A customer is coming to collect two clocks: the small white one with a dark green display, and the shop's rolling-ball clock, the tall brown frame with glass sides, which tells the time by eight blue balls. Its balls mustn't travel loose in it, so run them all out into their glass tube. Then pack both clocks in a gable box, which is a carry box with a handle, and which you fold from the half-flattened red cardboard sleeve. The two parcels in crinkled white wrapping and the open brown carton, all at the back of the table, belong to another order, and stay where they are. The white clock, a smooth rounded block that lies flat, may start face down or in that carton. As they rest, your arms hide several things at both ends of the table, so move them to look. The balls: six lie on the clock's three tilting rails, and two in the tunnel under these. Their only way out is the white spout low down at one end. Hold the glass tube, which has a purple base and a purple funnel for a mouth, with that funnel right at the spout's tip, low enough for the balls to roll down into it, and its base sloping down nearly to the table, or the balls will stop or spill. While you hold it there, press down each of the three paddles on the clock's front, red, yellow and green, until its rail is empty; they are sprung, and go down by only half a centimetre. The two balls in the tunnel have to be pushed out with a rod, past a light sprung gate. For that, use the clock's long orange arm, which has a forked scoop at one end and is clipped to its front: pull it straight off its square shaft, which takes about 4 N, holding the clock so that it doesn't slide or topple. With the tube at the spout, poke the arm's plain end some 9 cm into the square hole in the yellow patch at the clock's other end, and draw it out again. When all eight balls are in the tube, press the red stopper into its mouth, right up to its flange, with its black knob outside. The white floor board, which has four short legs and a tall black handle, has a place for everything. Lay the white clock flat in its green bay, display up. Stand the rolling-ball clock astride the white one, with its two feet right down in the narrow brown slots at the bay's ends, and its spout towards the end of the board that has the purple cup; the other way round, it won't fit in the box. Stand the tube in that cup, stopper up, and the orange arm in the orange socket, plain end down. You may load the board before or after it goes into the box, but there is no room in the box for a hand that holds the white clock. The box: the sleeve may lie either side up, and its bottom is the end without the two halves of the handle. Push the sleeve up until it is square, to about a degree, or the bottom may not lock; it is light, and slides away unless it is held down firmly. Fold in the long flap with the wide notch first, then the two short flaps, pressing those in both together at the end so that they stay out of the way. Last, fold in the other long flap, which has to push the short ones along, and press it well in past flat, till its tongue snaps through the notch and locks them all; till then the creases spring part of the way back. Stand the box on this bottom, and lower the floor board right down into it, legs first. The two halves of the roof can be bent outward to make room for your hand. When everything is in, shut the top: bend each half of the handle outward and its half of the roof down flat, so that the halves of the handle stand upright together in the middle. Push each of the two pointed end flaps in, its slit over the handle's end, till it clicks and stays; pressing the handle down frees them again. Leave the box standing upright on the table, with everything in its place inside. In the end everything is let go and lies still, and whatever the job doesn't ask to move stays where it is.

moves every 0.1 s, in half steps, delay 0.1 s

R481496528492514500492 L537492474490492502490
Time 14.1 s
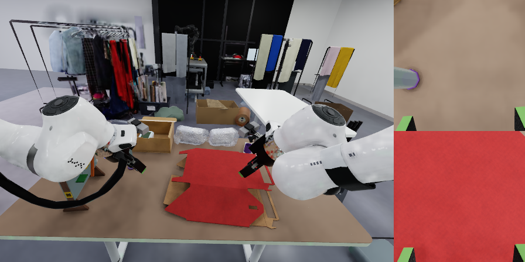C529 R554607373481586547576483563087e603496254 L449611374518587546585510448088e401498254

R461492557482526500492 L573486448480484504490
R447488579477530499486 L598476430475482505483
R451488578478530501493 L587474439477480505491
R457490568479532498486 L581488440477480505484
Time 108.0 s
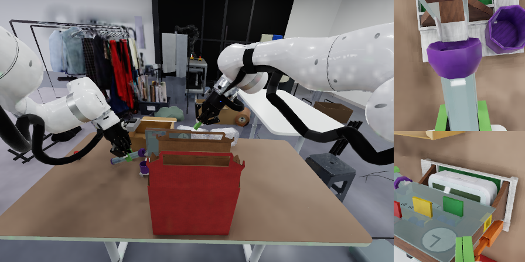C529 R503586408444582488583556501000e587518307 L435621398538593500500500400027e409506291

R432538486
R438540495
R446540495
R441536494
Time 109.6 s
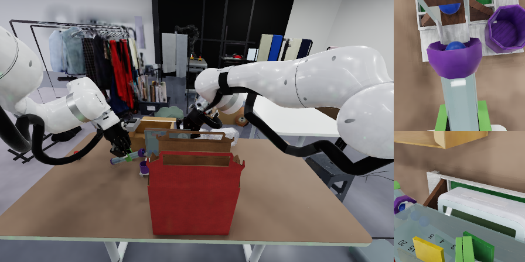C529 R484602405443582489582557499000e580524311 L435621398538593500500500400027e409506291

hold
hold
hold
hold
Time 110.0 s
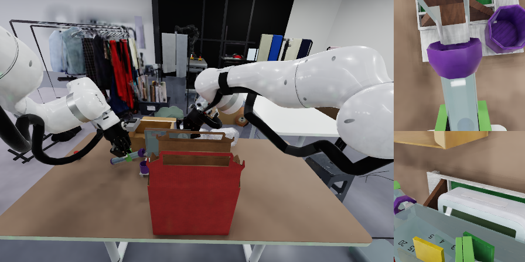C529 R484602405443582489582557499000e580524311 L435621398538593500500500400027e409506291

hold
hold
R508480498
R516460499
R512440499
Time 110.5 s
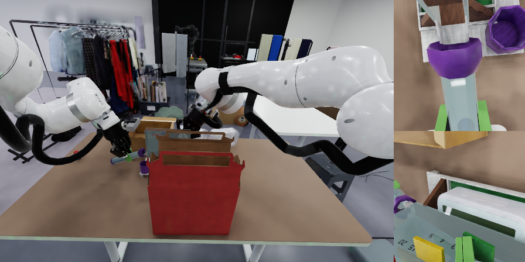C529 R485601405443582489582557500000e580523311 L435621398538593500500500400027e409506291

R504434499
R473462499
R455486499
R445500499
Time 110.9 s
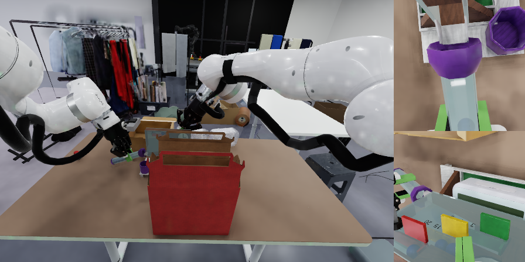C529 R483592405444582489582557500000e581522309 L435621398538593500500500400027e409506291

R447496503
R470498504
R488508502
R498516500
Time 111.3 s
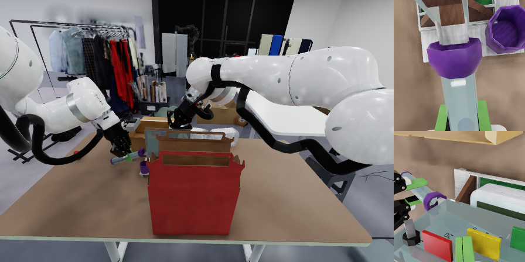C529 R475594405444582489583556500000e576527312 L435621398538593500500500400027e409506291

R498512500
hold
hold
hold
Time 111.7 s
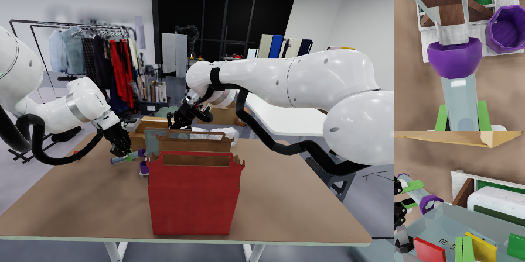C529 R475596405443582489582557500000e576527312 L435621398538593500500500400027e409506291

hold
hold
hold
hold
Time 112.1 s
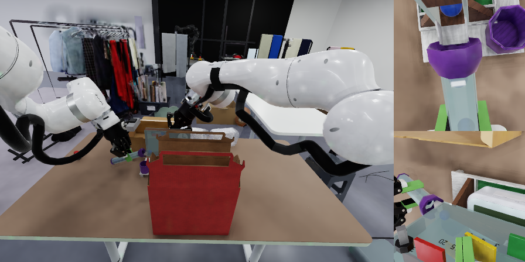C529 R475596405443582489582557500000e576527312 L435621398538593500500500400027e409506291

hold
R508480498
R518458498
R514438499
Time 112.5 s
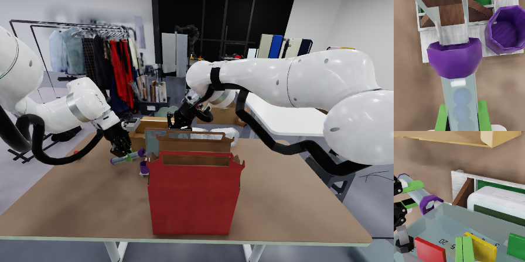C529 R475594405443582489582557500000e576527312 L435621398538593500500500400027e409506291

R506434499
R473464499
R455488499
R445500501
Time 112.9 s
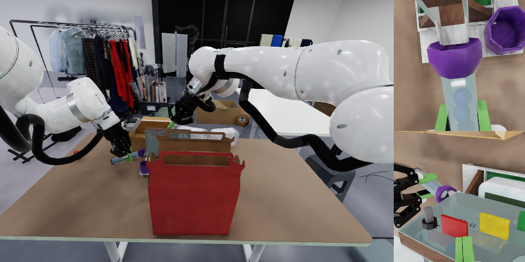C529 R474585405444582489582557500000e576526311 L435621398538593500500500400027e409506291

R449494502
R472496504
R490510502
R500514502
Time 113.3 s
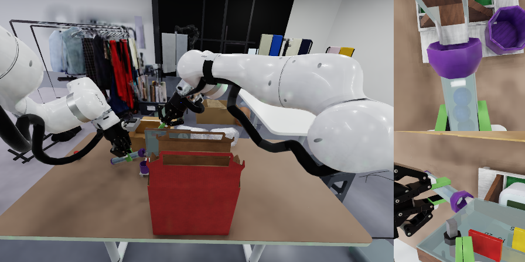C529 R466588405444582489582557500000e572532313 L435621398538593500500500400027e409506291

R498510502
hold
hold
hold
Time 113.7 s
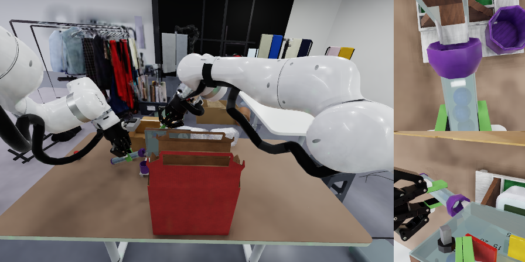C529 R466589405444582489582557499000e572533314 L435621398538593500500500400027e409506291

hold
hold
hold
hold
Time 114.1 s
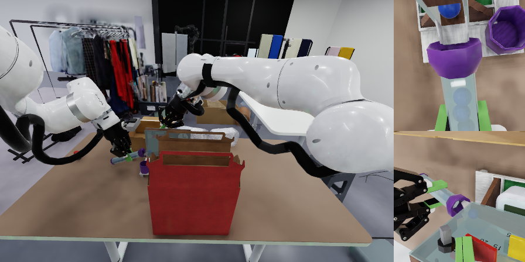C529 R466589405444582489582557499000e572532314 L435621398538593500500500400027e409506291

hold
R510480498
R518458498
R516444499
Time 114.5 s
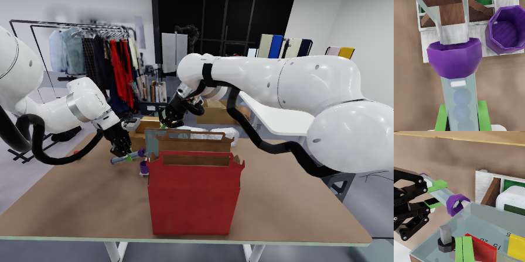C529 R467588406444582489582557500000e572532314 L435621398538593500500500400027e409506291

R505444497
R493466497
R494478499
R500486502
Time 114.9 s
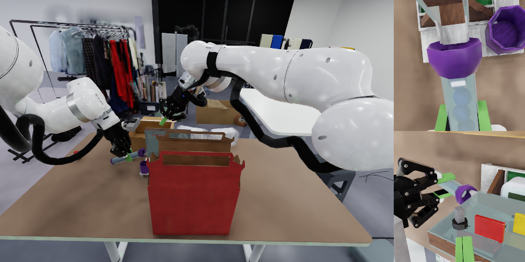C529 R468580405444582489582557500000e573531313 L435621398538593500500500400027e409506291

R500488502
R500492500
R500492500
R500492498
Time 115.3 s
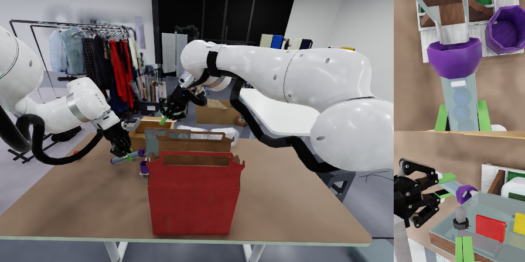C529 R468580405444582489582557500000e573531313 L435621398538593500500500400027e409506291

R500490498
R500490498
R500490500
R500490500
R500490500
R500490500
R500490500
R500494498
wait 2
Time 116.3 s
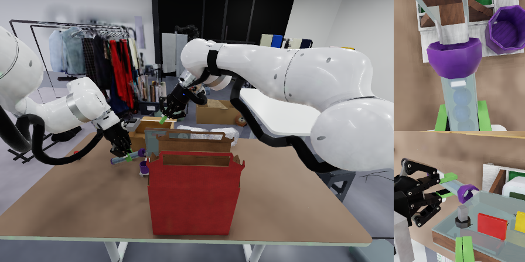C529 R468579405443582489582557499000e573530313 L435621398538593500500500400027e409506291

hold
R527462502 L488498501
R555428507502500502500 L477496499
R560426502516492509514 L467482497499498496490
R538456494530486516500 L466466495501500494490
R512494487539484522507 L498450492501500477490
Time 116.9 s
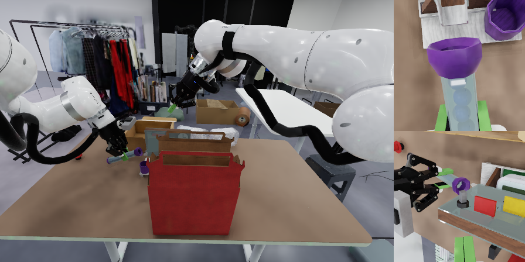C529 R477566407441580493580560507007e579523309 L430619398539592501501500400027e408506290

R512494487544480525500 L530446486500500461490
R516488488545480527500 L550450483500502451490
R516490488545480527506 L548450484502502451490
R512492487547480527511 L548448484501500449490
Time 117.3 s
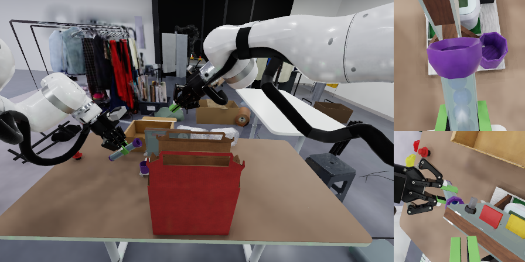C529 R479564404427568507565565538009e586510297 L435608395562579501501500400027e404504287

R512490487547480529509 L546448484501500449490
R514488489545480529509 L539456484502500451490
R514488489545480527505 L540462485500500451490
R512486491547480527511 L540472485500500451490
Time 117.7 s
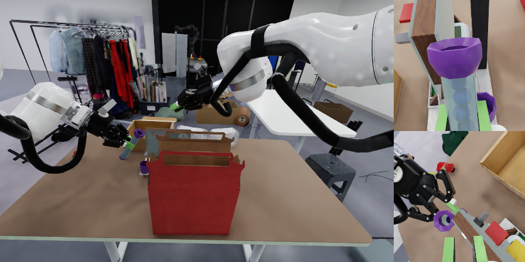C529 R481561402414549515545558568022e591506291 L444598391586552501501500400027e402505288

R512486489547480527506 L536476488501500449490
R514486489545478529510 L532482487501500449490
R516486488545478527505 L532484485502500451490
R514486489545480529509 L527496490502500459490
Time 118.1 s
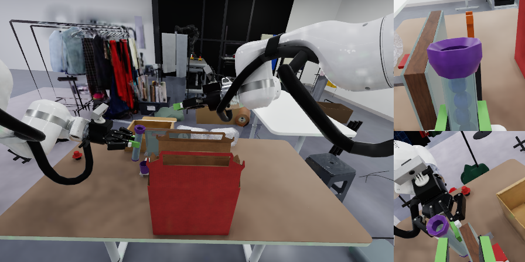C529 R484559399405527513523537590033e594505290 L452593388598518501501499400027e401508294

R512488489545480527505 L521504494501498467490
R510490490542482526509 L510514498501500484490
R511488494537484523506 L502518502
R507490496524490515500 L499518504
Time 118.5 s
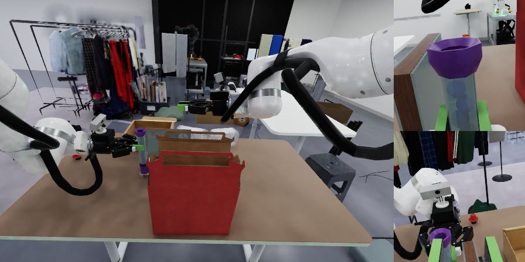C529 R486556397400506504505510599043e597506294 L455595386600500501501499400027e401512302

R504494499514494509500 L498520502
R500496502507498503500 L500516500
L498506500
R501500504
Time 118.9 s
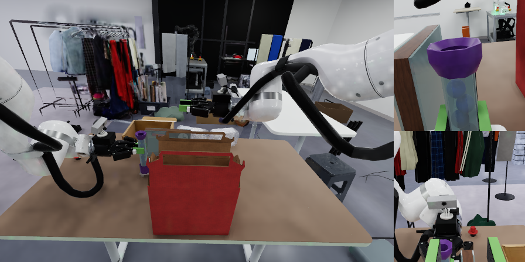C529 R487555396400500500500501600045e598507296 L455598386600500501501499400027e402514304

R501498504
hold
hold
hold
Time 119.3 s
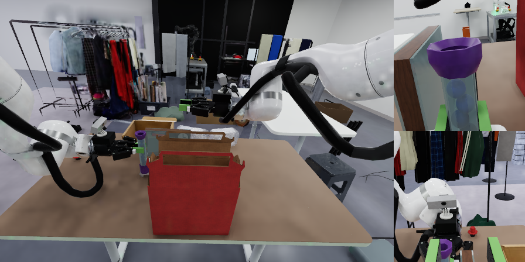C529 R487555396400500500500501600045e598507296 L455598386600500501501499400027e402514304

hold
L500522500
L500542500
L500544500
L500526502
L501506504
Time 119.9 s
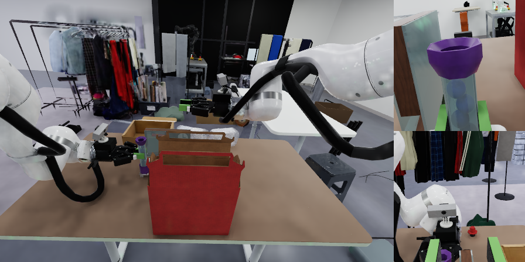C529 R487555396400500500500501600045e598507296 L455605386600500500500499400027e402517307

L501506504
L502508502
L500508502
L500504502502498500514
